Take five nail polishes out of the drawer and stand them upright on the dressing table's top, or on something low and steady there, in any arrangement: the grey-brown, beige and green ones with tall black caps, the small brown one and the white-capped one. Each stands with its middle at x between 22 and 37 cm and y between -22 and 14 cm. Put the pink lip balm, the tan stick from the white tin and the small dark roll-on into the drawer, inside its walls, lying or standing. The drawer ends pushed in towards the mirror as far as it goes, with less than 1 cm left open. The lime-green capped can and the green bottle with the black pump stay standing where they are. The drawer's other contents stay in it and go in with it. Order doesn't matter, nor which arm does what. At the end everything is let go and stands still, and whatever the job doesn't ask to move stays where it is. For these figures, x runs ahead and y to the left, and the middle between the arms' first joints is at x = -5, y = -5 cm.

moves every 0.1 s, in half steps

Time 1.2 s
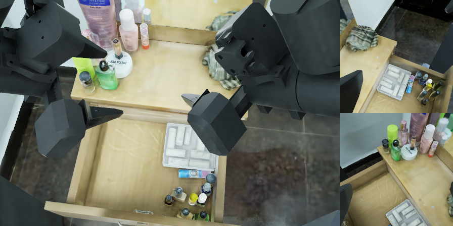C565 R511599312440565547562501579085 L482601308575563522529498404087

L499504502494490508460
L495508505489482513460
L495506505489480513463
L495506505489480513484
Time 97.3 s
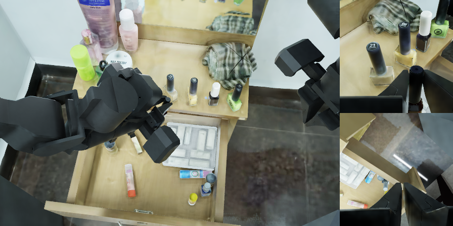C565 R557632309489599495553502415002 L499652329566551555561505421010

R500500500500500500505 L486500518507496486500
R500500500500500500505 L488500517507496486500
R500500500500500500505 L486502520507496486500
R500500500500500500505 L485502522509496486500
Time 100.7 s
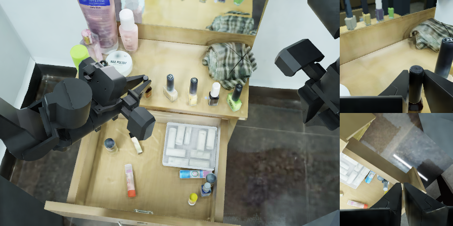C565 R557632309489599495553502415002 L488656343569525568571499429010

R500500500500500500505 L500510500
R500500500500500500505 L498510500
R500500500500500500505 L500510498
R500500500500500500505 L500506498
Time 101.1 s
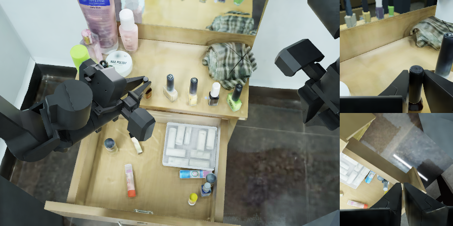C565 R557632309489599495553502415002 L488657343569525568571499429010

R500500500500500500505 L500508500
R500500500500500500505 L500512500
R500500500500500500505 L500500500
R500500500500500500505 L500500500500500500500
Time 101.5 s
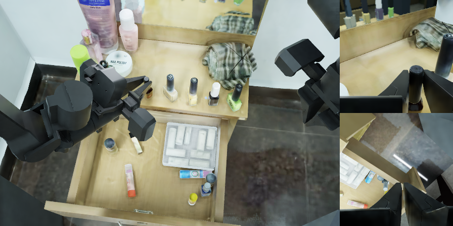C565 R557632309489599495553502415002 L489657343569524568571499429010

R500500500500500500505 L500504498
R500500500500500500505
R500500500500500500505 L498504500
R500500500500500500505 L498506500
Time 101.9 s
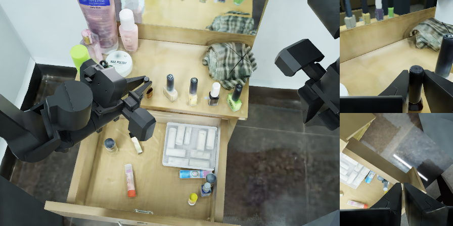C565 R557632309489599495553502415002 L489657343569524568571499429010

R500500500500500500505 L500504498500500502516
R500500500500500500505 L500502498500500502516
R500500500500500500505 L490478484497502505511
R500500500500500500505 L481450472493502504500
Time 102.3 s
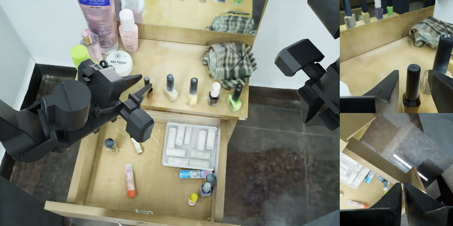C565 R557632309489599495553502415002 L487655341569527567570499429025

R500500500500500500505 L480458470491502506500
R500500500500500500505 L488476474492502508500
R500500500500500500505 L490486476492504508500
R500500500500500500505 L490484476492504508500
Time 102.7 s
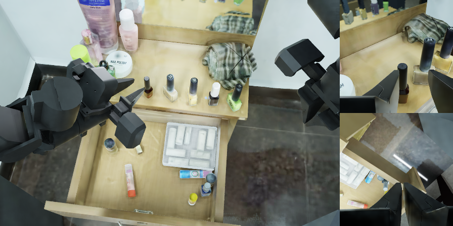C565 R557632309489599495553502415002 L484650335568535564569499427025

R500500500500500500505 L490484476494504508500
R500500500500500500505 L492486477494502508500
R500500500500500500505 L492486477494502508500
R500500500500500500505 L492486475491502506500
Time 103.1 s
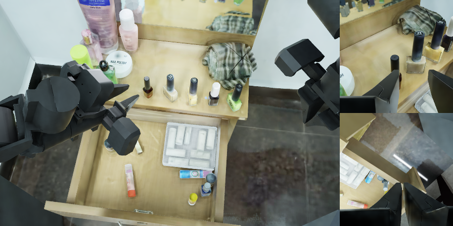C565 R557632309489599495553502415002 L482648330567542561567499426025

R500500500500500500505 L490488474492504508500
R500500500500500500505 L490486474494504508500
R500500500500500500505 L490486476494504508500
R500500500500500500505 L492486475491504506500
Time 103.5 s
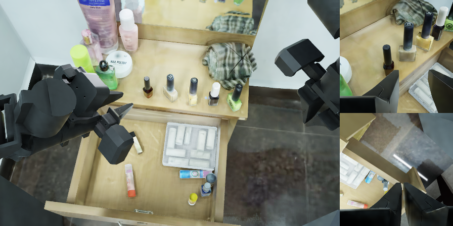C565 R557632309489599495553502415002 L480646325566550556565499424025

R500500500500500500505 L494490483495502503500
R500500500500500500505 L493492481495502505500
R500500500500500500505 L492488477494502508500
R500500500500500500505 L492486473492502508500
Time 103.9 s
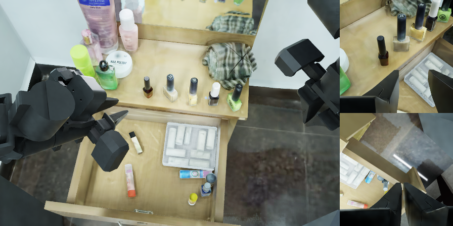C565 R557632309489599495553502415002 L478644321564556553564499423025

R500500500500500500505 L492488473494502508500
R500500500500500500505 L490488476494504508500
R500500500500500500505 L491488478494504508500
R500500500500500500505 L492488475494502508500
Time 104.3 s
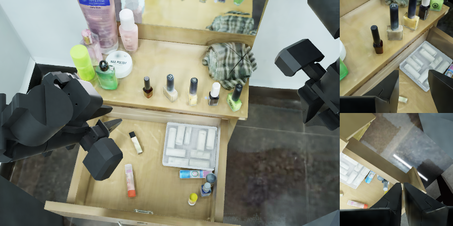C565 R557632309489599495553502415002 L476643316561562549562499422025

R500500500500500500505 L492488473494502508500
R500500500500500500505 L490488474494502508500
R500500500500500500505 L490488474492504508500
R500500500500500500505 L492488473492504508500
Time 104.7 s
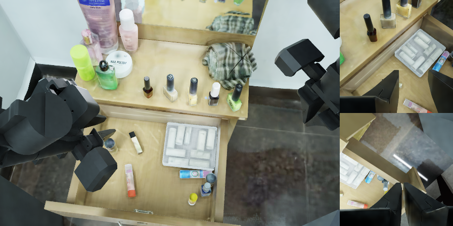C565 R557632309489599495553502415002 L474641310558569544561500421025

R500500500500500500505 L492488475494504508500
R500500500500500500505 L490490474494502508500
R500500500500500500505 L490490474494502508500
R500500500500500500505 L490490474494502508500
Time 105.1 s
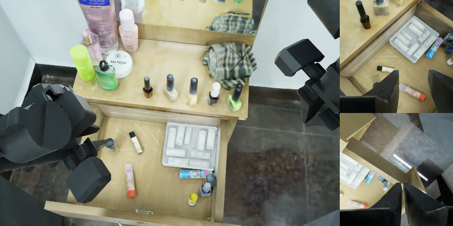C565 R557632309489599495553502415002 L472640305554574540560500420025

R500500500500500500505 L492490475494504508500
R500500500500500500505 L492490475494504508500
R500500500500500500505 L492490477493502506500
R500500500500500500505 L493492479495502505500
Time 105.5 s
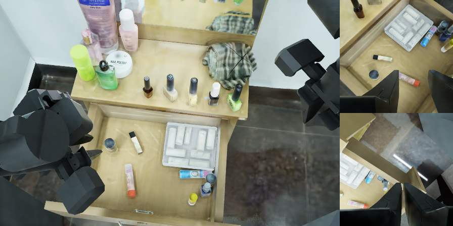C565 R557632309489599495553502415002 L470638300551579535558499419025

R500500500500500500505 L497494488
R500500500500500500505 L498496490499502502500
R500500500500500500505 L497496486497502505500
R500500500500500500505 L495494487495502505500
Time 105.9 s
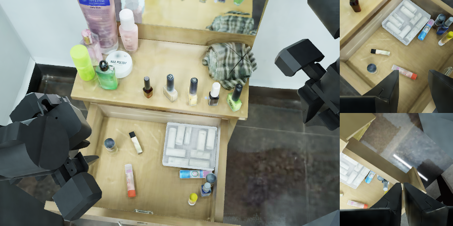C565 R557632309489599495553502415002 L469638298548581533557500418025

R500500500500500500505 L495494489
R500500500500500500505 L497496488497500503500
R500500500500500500505 L497494488
R500500500500500500505 L498494490499502502500
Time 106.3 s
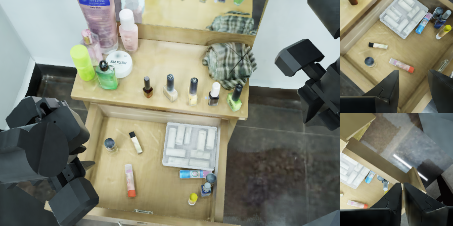C565 R557632309489599495553502415002 L468637295546583531557500418025

R500500500500500500505 L498496492
R500500500500500500505 L498496492499502502500
R500500500500500500505 L498496490497500503500
R500500500500500500505 L498496490
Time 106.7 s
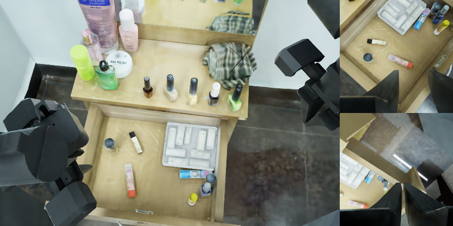C565 R557632309489599495553502415002 L467637294545584530556500417025

R500500500500500500505 L498496492499500502500
R500500500500500500505 L498496492499502502500
R500500500500500500505 L498496492
R500500500500500500505 L498498490497502503500
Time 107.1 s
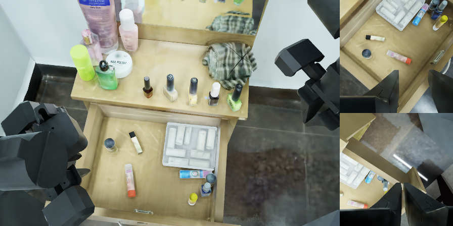C565 R557632309489599495553502415002 L466637292543586528555500417025

R500500500500500500505 L498496492
R500500500500500500505 L501494496
R500500500500500500505 L501496498
R500500500500500500505
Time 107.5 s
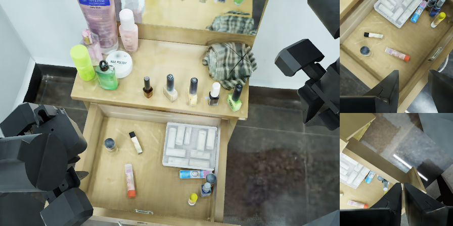C565 R557632309489599495553502415002 L466636291542586527555500416025

R500500500500500500505
R500500500500500500505
R500500500500500500505
R500500500500500500505 L502502500498498500500
R500500500500500500505 L505512495496494501500
R500500500500500500505 L508524490492488502500
R500500500500500500505 L508538484489482505500
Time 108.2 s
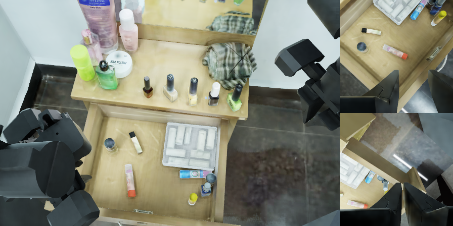C565 R557632309489599495553502415002 L467640290540588527560498420025

R500500500500500500505 L510550481487476505500
R500500500500500500505 L508560475485470506500
R500500500500500500505 L506568474483466506500
R500500500500500500505 L503574470483464508500
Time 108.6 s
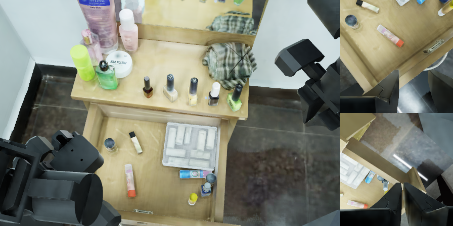C565 R557632309489599495553502415002 L468652285530592525576493435025

R500500500500500500505 L499576469485460508500
R500500500500500500505 L493578471488458509500
R500500500500500500505 L488578474490460509500
R500500500500500500505 L486576475492462508500
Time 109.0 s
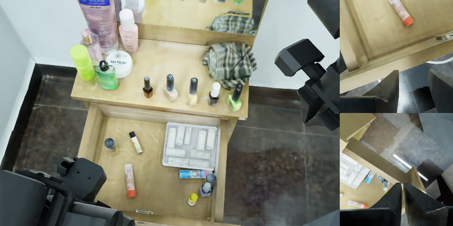C565 R557632309489599495553502415002 L466667279517595525591495460025

R500500500500500500505 L480572478494462508500
R500500500500500500505 L479564480498464507500
R500500500500500500505 L480554484499468506500
R500500500500500500505 L480544486499476506500
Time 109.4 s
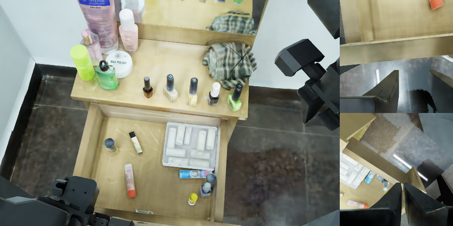C565 R557632309489599495553502415002 L462679275506596527598499483025

R500500500500500500505 L484532492499482504500
R500500500500500500505 L490520494499490502500
R500500500500500500505 L497508497
R500500500500500500505
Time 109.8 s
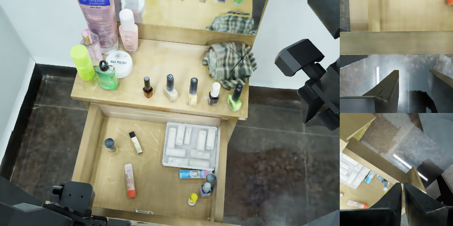C565 R557632309489599495553502415002 L460683274503596527599500489025

R500500500500500500505
R500500500500500500505
R500500500500500500505
R500500500500500500505 L502498508
R500500500500500500505 L504498516
R500500500500500500505 L503498522
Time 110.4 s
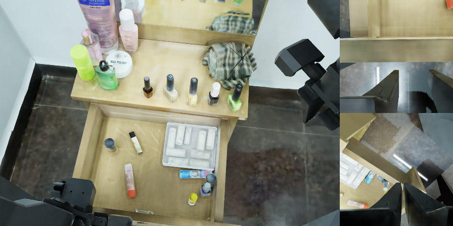C565 R557632309489599495553502415002 L460683276503596527599500489025

R500500500500500500505 L503498522
R500500500500500500505 L504498524
R500500500500500500505 L503498528
R500500500500500500505 L503498522
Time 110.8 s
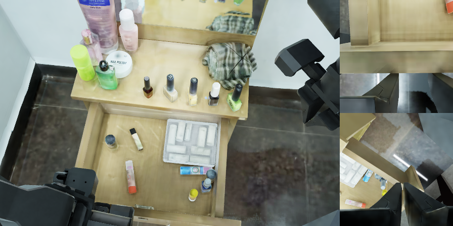C565 R557632309489599495553502415002 L461682280503597526599500489025

R500500500500500500505 L503498520
R500500500500500500505 L502498526
R500500500500500500505 L503498528
R500500500500500500505 L503498530
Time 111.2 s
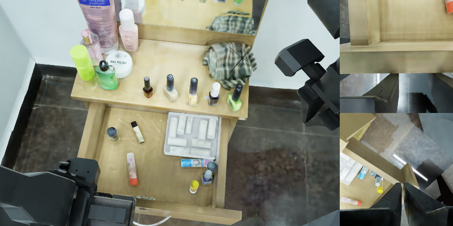C565 R557632309489599495553502415002 L461682285503597526599500489025

R500500500500500500505 L503496530
R500500500500500500505 L504498532504500499500
R500500500500500500505 L502498524
R500500500500500500505 L502498524
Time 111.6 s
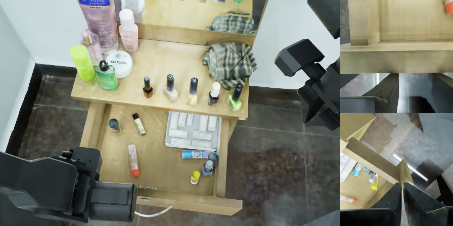C565 R557632309489599495553502415002 L462682290503596527599500489025

R500500500500500500505 L503498528
R500500500500500500505 L504498532
R500500500500500500505 L504496524
R500500500500500500505 L504496524
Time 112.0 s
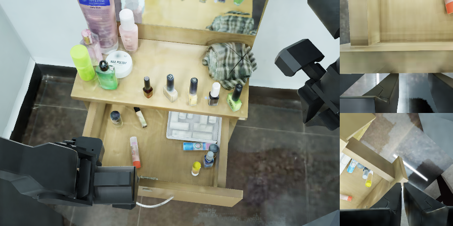C565 R557632309489599495553502415002 L463682294503596526599500489025

R500500500500500500505 L505498528
R500500500500500500505 L502498534
R500500500500500500505 L503498522
R500500500500500500505 L503498520
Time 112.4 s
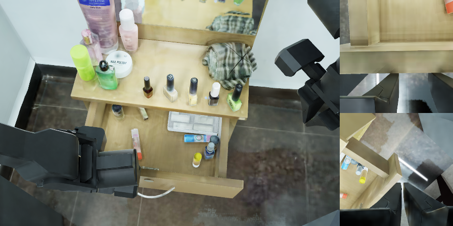C565 R557632309489599495553502415002 L463681299503596526599500489025

R500500500500500500505 L504496524
R500500500500500500505 L503498528
R500500500500500500505 L502498526
R500500500500500500505 L504496524
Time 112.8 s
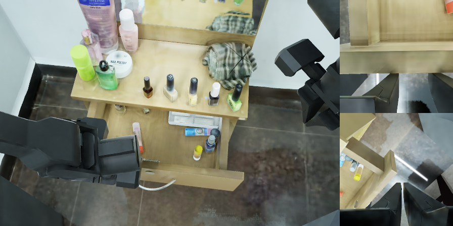C565 R557632309489599495553502415002 L464681304503597526599499489025

R500500500500500500505 L501498522
R500500500500500500505 L502498518
R500500500500500500505 L502496516
R500500500500500500505 L502498516
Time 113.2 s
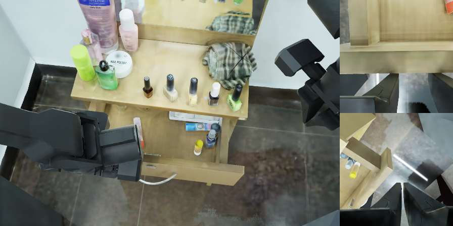C565 R557632309489599495553502415002 L464681306503597526599499489025

R500500500500500500505 L502498516
R500500500500500500505 L502498516
R500500500500500500505 L501498512
R500500500500500500505 L503498512
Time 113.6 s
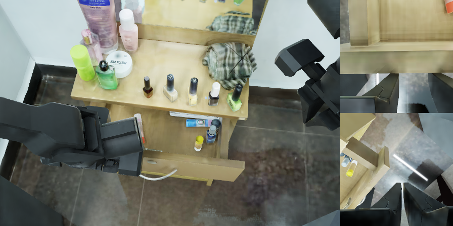C565 R557632309489599495553502415002 L464681309503597526599499489025

R500500500500500500505 L501498512
R500500500500500500505 L501498512
R500500500500500500505 L501498512
R500500500500500500505 L501498512
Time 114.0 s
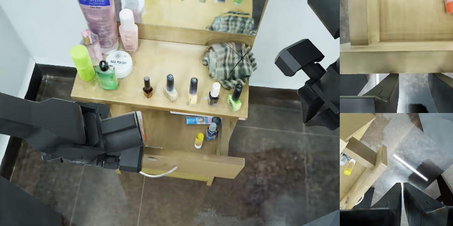C565 R557632309489599495553502415002 L465681310503597526599499489025

R500500500500500500505 L500498510
R500500500500500500505 L500498510
R500500500500500500505 L503498512
R500500500500500500505 L501498514
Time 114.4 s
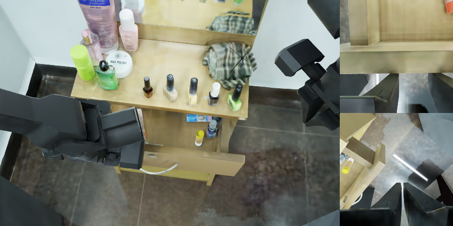C565 R557632309489599495553502415002 L465681312503597525599499489025

R500500500500500500505 L501498512
R500500500500500500505 L502498510
R500500500500500500505 L500498508
R500500500500500500505 L502498508
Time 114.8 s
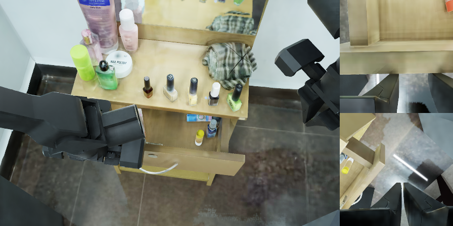C565 R557632309489599495553502415002 L465681312503597524599499488025

R500500500500500500505 L500498508
R500500500500500500505 L500498508
R500500500500500500505 L500498508
R500500500500500500505 L500498508
R500500500500500500505 L500498508
R500500500500500500505 L502498508
R500500500500500500505 L498488492
R500500500500500500505 L496476476
R500500500500500500505 L490448467
R500500500500500500505 L485426464
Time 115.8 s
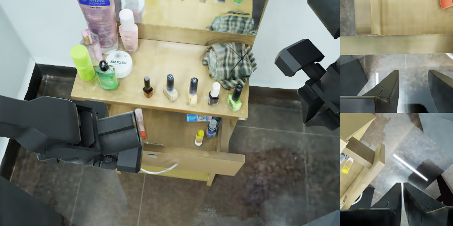C565 R557632309489599495553502415002 L464674308504596527599499489025

R500500500500500500505 L483418471
R500500500500500500505 L482422476
R500500500500500500505 L490454486
R500500500500500500505 L497484495
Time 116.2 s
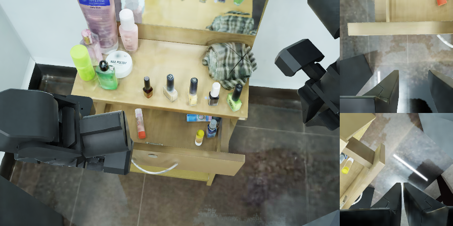C565 R557632309489599495553502415002 L461661304503596527599500489025

R500500500500500500505
R500500500500500500505
R500500500500500500505
R500500500500500500505
R500500500500500500528
R500500500500500500528
